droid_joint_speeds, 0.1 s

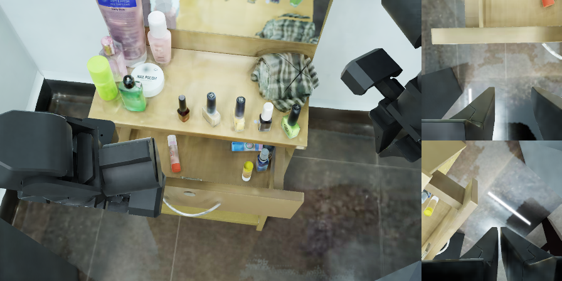R joints -31 82 75 -83 -7 81, 187 -244 170, -7 10 -99, -77 -64 -1, 2. L joints -7 93 57 -49 -14 -73, 121 123 50, 25 0 -97, 1 -100 0, 25. Camera -75 -60 684, 43 6 -90, 14 -99 0

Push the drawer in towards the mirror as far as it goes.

[0.00, 0.00, 0.00, 0.00, 0.00, 0.00, 0.93, 0.00, 0.00, 0.00, 0.00, 0.00, 0.00, 0.71]
